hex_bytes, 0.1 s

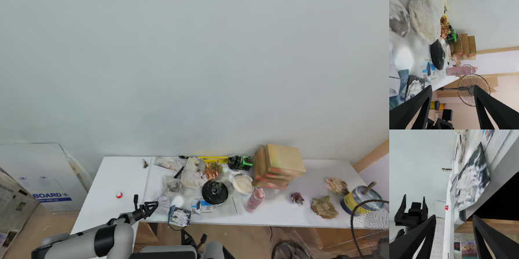R -33 1154 249, -49 9 87, 18 98 0, 50. L -200 1044 370, 83 10 55, 17 -98 -7, 56. Camera 1204, 2 72 69, 100 -3 0

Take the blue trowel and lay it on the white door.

80A8127EC82784D8427237FC7FC8087F38467B35C2
